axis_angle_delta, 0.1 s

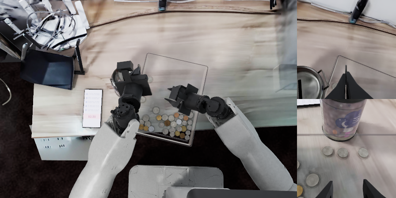R 449 78 102, 32 74 -59, 94 -31 13, 34. L 501 189 229, 83 -11 -55, 6 -96 28, 1. Camera 211 143 1244, 19 1 -98, 3 -100 0

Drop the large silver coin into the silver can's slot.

right position: -2.2 2.1 -2.1; rotation: -0.29 0.76 -0.59 8.6; gripper: 3.4
left position: -0.8 2.1 -0.1; rotation: 0.55 0.30 0.78 8.2; gripper: 0.0
